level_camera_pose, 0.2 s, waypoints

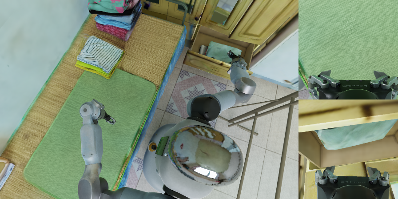R 716 1248 812, 29 53 80, -89 -16 42, 81. L -259 1115 239, 12 99 13, -74 0 67, 103. Camera 1233, 0 95 30, 100 0 0
R679812453529553580411484542081 L435779310512599513426500567103

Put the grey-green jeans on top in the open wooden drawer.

R676804448528552581410484541083
